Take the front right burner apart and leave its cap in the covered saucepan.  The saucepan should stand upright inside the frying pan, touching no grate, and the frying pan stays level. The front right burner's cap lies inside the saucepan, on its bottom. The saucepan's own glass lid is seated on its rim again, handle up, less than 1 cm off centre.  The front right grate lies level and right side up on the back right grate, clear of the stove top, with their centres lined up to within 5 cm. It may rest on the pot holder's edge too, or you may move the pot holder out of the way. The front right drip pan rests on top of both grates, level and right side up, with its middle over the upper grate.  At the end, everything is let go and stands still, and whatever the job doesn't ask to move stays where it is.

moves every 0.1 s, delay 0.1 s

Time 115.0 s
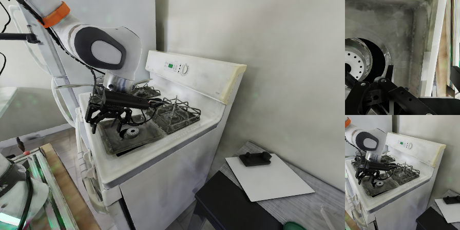C532 R442578338468591475429460443082e407437285

R512501511500503499500
R512500511500503499500
R512500511500503499500
R512500511500503499500
R511500511500503499500
R511500511500503499500
R510501509
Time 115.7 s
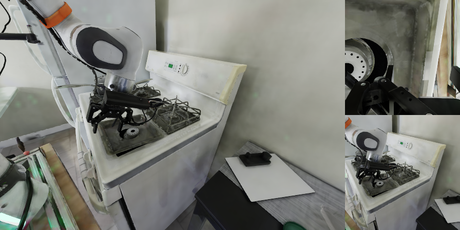C532 R443578338468591475428460443082e407437286

R508501508
R507501507
R507501507
R507500507
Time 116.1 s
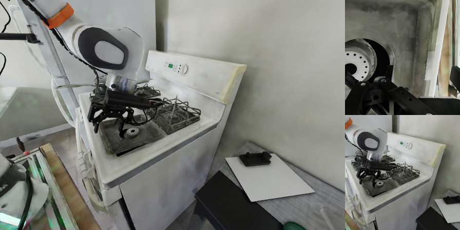C532 R443578339468591475428459444082e408437287

R507501506
R505501505
R505501505
R504501505
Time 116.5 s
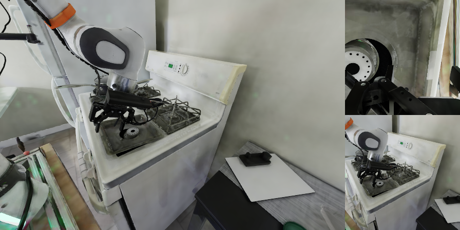C532 R444578340468591475428460444082e408437288

R504500505
R504500505
R504500505
R504500505
R504500504
R504501504
R503501502
R502501502
R502501501
